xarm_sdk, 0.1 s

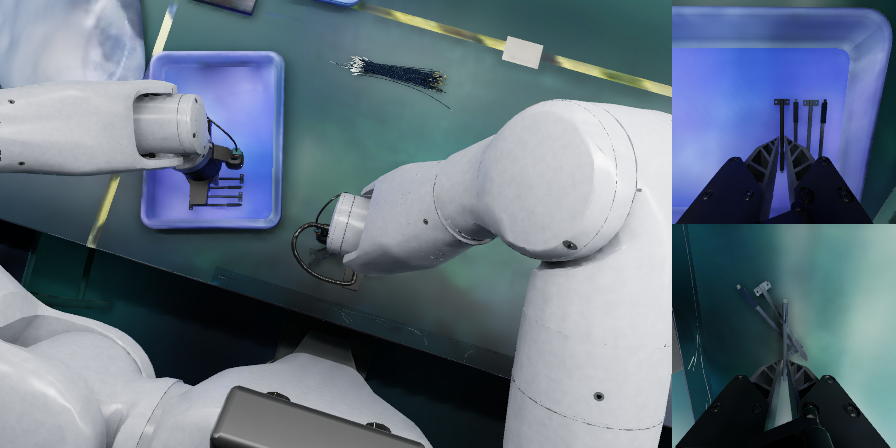R 235 -1 14, 0 0 -100, 100 2 0, 3. L 288 291 15, 0 -1 -100, -96 -28 1, 6. Camera 146 15 855, 15 4 -99, 29 -96 0
right.set_servo_cartesian([234.9, -1.1, 13.9, 179.8, 0.1, 91.4])
right.set_gripper_position(35)
left.set_servo_cartesian([288.3, 290.7, 15.3, 179.6, -0.6, -73.5])
left.set_gripper_position(62)

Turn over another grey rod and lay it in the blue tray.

right.set_servo_cartesian([233.3, -1.4, 17.4, 179.8, 0.2, 91.4])
right.set_gripper_position(0)
left.set_servo_cartesian([288.4, 290.7, 17.2, 179.6, -0.6, -73.5])
left.set_gripper_position(59)
